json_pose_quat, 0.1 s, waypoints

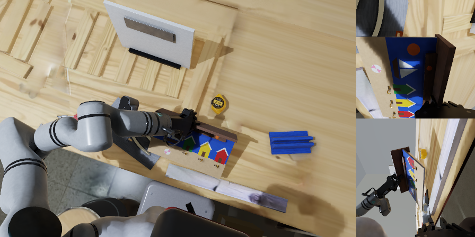R 81 -19 26, 72 69 -5, -3 -5 -100, 20. L 315 46 131, 33 -56 -76, 91 -2 41, 8. Camera 173 51 794, 21 7 -97, 32 -95 0
{"right": {"position": [0.081, -0.019, 0.026], "rotation": [0.630, -0.670, 0.280, -0.277], "gripper": 0.020}, "left": {"position": [0.315, 0.046, 0.131], "rotation": [0.343, 0.711, 0.611, -0.060], "gripper": 0.008}}

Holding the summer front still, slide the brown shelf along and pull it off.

{"right": {"rotation": [0.629, -0.671, 0.280, -0.277]}, "left": {"position": [0.283, -0.001, 0.112], "rotation": [0.274, 0.700, 0.648, -0.118], "gripper": 0.000}}
